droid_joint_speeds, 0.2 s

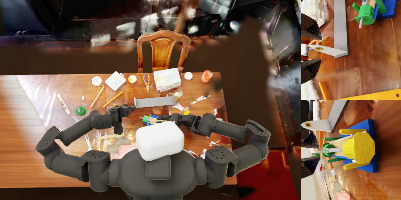R joints -47 -66 86 -124 131 -16 -11, 304 -29 114, 15 80 -58, -96 26 11, 17. L joints -33 68 -56 -127 -73 -27 -46, 408 154 134, 50 -29 -82, 20 96 -22, 40. Camera 28 25 1325, 33 0 -94, -2 -100 0

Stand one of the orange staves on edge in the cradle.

[0.00, 0.00, 0.00, 0.00, 0.00, 0.00, 0.00, 0.81, 0.24, 0.05, -0.06, 0.06, 0.47, 0.38, -0.79, 0.58]
